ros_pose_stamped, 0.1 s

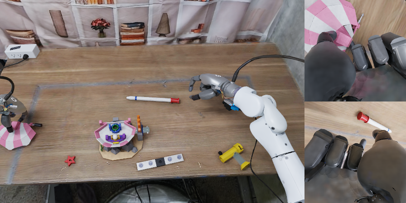R 574 -206 133, 8 50 -86, -99 16 0, 23, tips -46 -147 232, -45 -179 232, -14 -138 140, 5 -143 133, 21 -150 124. L 525 520 50, -19 53 -83, 95 -10 -28, 34, tips -66 148 221, -69 197 222, -32 150 130, -10 154 129, 2 168 110. Camera 34 -9 875, 57 -4 -82, -7 -100 0
right_pose: {position: {x: 0.5739, y: -0.2063, z: 0.1329}, orientation: {x: -0.627, y: 0.734, z: 0.170, w: 0.197}}
right_gripper: {position: 0.0233}
right_thumb: {thumb_x: -0.0462, thumb_y: -0.1475, thumb_z: 0.2320}
right_index: {index_x: -0.0451, index_y: -0.1785, index_z: 0.2319}
right_middle: {middle_x: -0.0141, middle_y: -0.1379, middle_z: 0.1397}
right_ring: {ring_x: 0.0050, ring_y: -0.1432, ring_z: 0.1329}
right_little: {little_x: 0.0205, little_y: -0.1498, little_z: 0.1236}
left_pose: {position: {x: 0.5251, y: 0.5197, z: 0.0504}, orientation: {x: -0.734, y: -0.611, z: -0.100, w: 0.277}}
left_gripper: {position: 0.0343}
left_thumb: {thumb_x: -0.0663, thumb_y: 0.1477, thumb_z: 0.2208}
left_index: {index_x: -0.0694, index_y: 0.1967, index_z: 0.2222}
left_middle: {middle_x: -0.0322, middle_y: 0.1496, middle_z: 0.1301}
left_ring: {ring_x: -0.0096, ring_y: 0.1538, ring_z: 0.1285}
left_little: {little_x: 0.0025, little_y: 0.1678, little_z: 0.1104}

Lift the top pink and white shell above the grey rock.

right_pose: {position: {x: 0.5740, y: -0.2064, z: 0.1332}, orientation: {x: -0.627, y: 0.734, z: 0.170, w: 0.197}}
right_gripper: {position: 0.0252}
right_thumb: {thumb_x: -0.0459, thumb_y: -0.1483, thumb_z: 0.2317}
right_index: {index_x: -0.0450, index_y: -0.1782, index_z: 0.2318}
right_ring: {ring_x: 0.0050, ring_y: -0.1431, ring_z: 0.1330}
left_pose: {position: {x: 0.5250, y: 0.5188, z: 0.0429}, orientation: {x: -0.732, y: -0.613, z: -0.101, w: 0.280}}
left_gripper: {position: 0.0286}
left_thumb: {thumb_x: -0.0663, thumb_y: 0.1476, thumb_z: 0.2209}
left_index: {index_x: -0.0696, index_y: 0.1971, index_z: 0.2222}
left_middle: {middle_x: -0.0322, middle_y: 0.1497, middle_z: 0.1300}
